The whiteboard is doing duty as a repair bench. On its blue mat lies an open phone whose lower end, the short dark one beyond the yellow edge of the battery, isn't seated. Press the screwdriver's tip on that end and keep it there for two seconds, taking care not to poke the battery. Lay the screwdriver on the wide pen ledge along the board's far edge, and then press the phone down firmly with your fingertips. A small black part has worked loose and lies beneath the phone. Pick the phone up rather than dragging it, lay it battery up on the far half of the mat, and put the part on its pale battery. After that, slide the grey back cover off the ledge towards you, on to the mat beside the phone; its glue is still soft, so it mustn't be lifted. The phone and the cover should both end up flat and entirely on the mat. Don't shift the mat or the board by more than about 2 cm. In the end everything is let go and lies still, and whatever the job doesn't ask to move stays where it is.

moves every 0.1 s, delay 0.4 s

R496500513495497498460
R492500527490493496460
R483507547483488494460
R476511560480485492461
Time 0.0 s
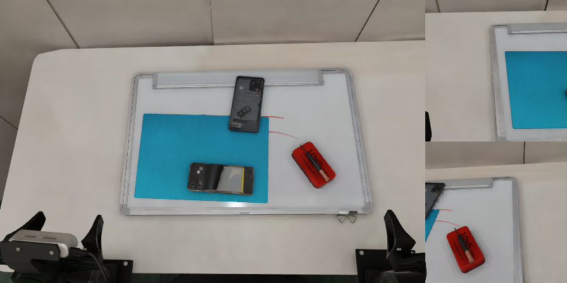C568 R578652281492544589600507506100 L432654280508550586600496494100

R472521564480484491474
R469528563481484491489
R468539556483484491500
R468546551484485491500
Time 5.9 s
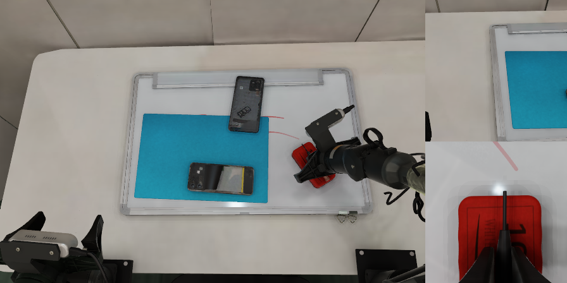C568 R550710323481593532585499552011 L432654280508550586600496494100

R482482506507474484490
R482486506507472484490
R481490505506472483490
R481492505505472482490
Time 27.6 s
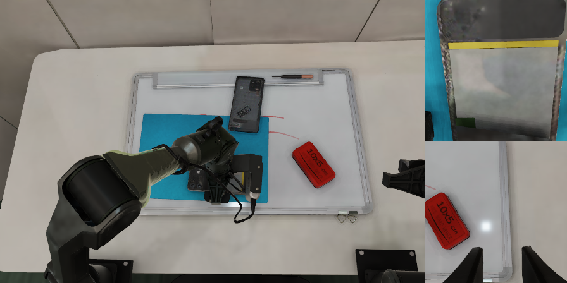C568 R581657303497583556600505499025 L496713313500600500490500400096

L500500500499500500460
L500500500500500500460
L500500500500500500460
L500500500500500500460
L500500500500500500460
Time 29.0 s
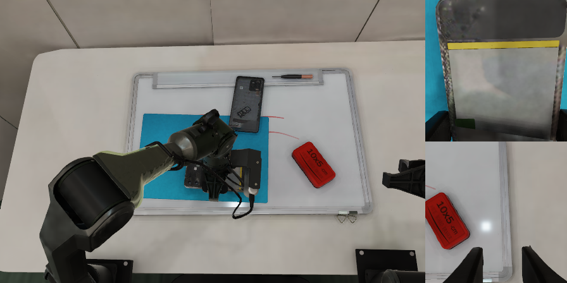C568 R581657303497583556600504499025 L493707315499600498491498400072

L465498551
L476507536
L486515522
L494518511
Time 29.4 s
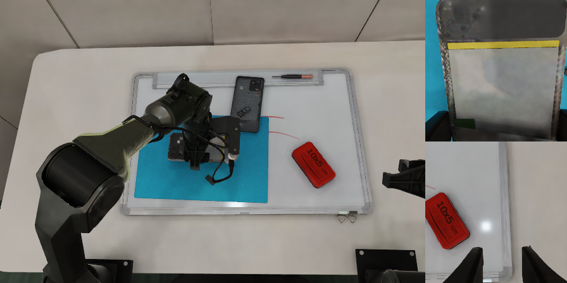C568 R581657303497583556600504499025 L483704332500600499494499400072

L499517508
L499512507
L499508505
L498503504
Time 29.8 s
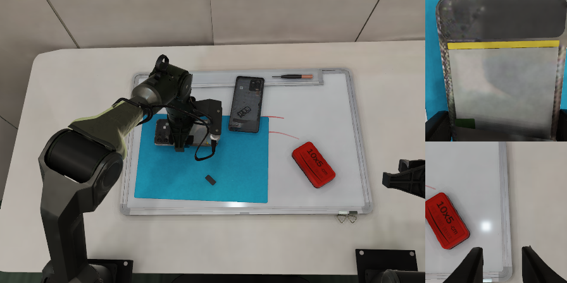C568 R581657303497583556600504499025 L475708341500600498496498400072

L499500504
L498498503
L498498503
L498498503
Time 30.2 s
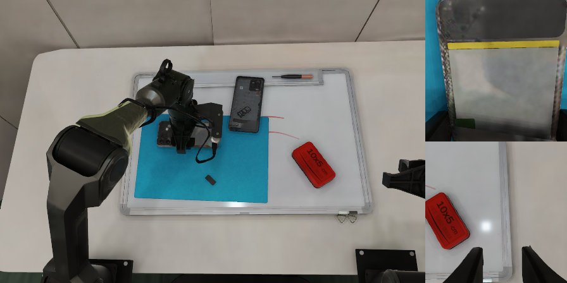C568 R581657303497583556600504499025 L475713342500600499495499400072

L498498503
L499498502
L499498502
L499498502
L500498502
L500498501
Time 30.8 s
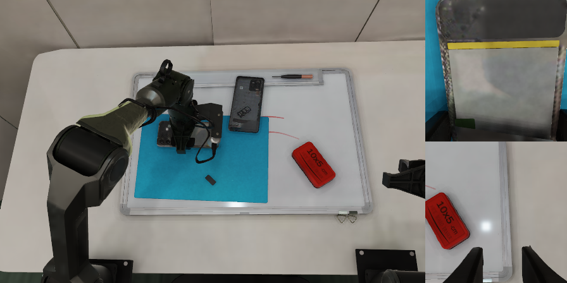C568 R581657303497583556600504499025 L475714342500600499494499400072

L500498501
hold
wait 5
L500499500500499500517
L500499500500499500517
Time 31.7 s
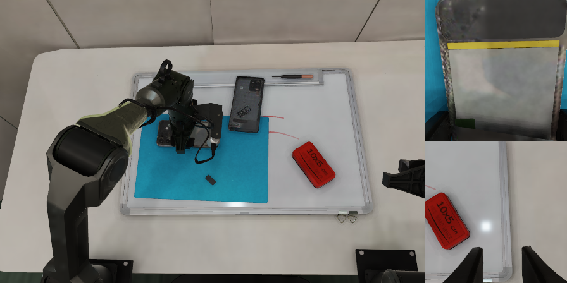C568 R581657303497583556600504499025 L475714343500600500493500400072

L500499500500499500515
hold
L500502499
L500502499
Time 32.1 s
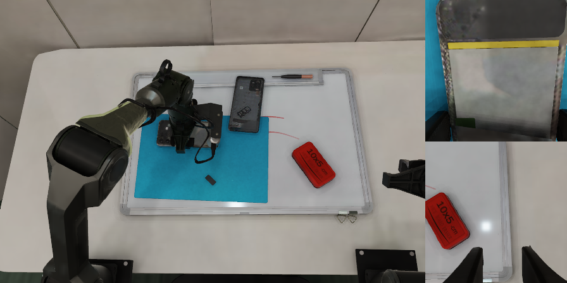C568 R581657303497583556600504499025 L475713343500600500494500400079

L500502500
L500488499
L501474498499499500500
L507475485499489500500
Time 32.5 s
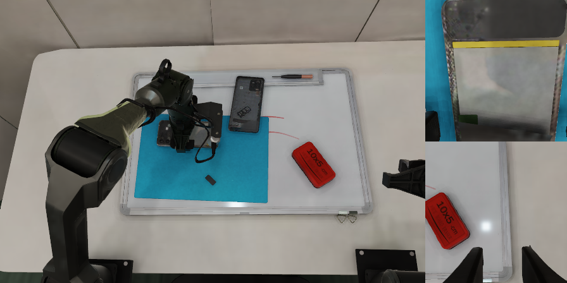C568 R581657303497583556600504499025 L475713343500600501494501400088

L513482473499479500500
L518494462499471499500
L520502456498468500500
L521504457499467499500
L522504458500466499500
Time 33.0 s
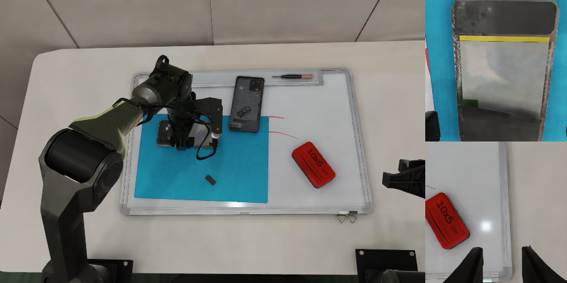C568 R581657303497583556600504499025 L476707342500600501501501400088

L522503458500466499500
L523504457500466498500
L519503464500471499500
L515503471500477499500
